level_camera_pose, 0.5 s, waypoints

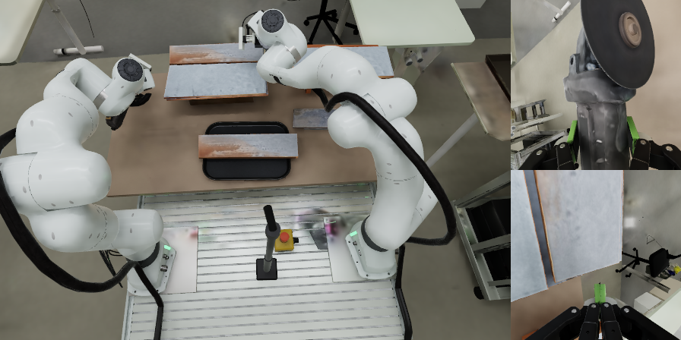R 41 910 978, -1 82 57, -1 -57 82, 1. L -521 918 742, -45 81 38, 83 54 -15, 61. Camera 1069, -1 91 42, 100 2 0
R510727495499582557499443582001 L370730435455581538583554485061

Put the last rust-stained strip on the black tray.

R510727495499582557499443582000 L369745428448576540583556502021
